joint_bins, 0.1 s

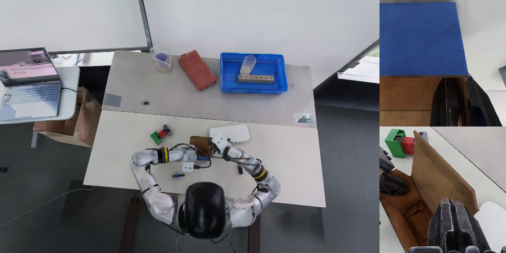R joints -37 -52 20 -31 66 58 1, 292 -42 136, 50 64 -59, 78 -62 -1, 0. L joints -81 46 -82 -19 34 -11 -74, 269 49 76, 35 -1 -94, 5 100 1, 3. Camera 43 50 1084, 32 0 -95, 3 -100 1

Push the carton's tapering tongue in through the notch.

128 129 131 131 124 125 131 0 128 128 128 128 128 128 128 0
